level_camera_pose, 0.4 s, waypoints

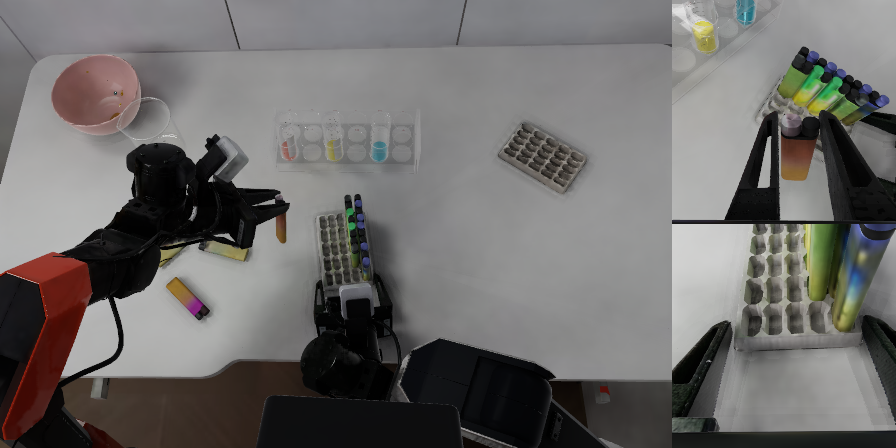R -18 854 270, -11 36 93, 99 2 11, 78. L -113 728 349, 82 43 38, 52 -28 -80, 22. Camera 868, -4 92 40, 100 4 0
R496714317489536593599502511078 L472682337582543538552472420022

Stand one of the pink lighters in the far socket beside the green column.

R496713317489536593599502511066 L483688338592529526527501404000
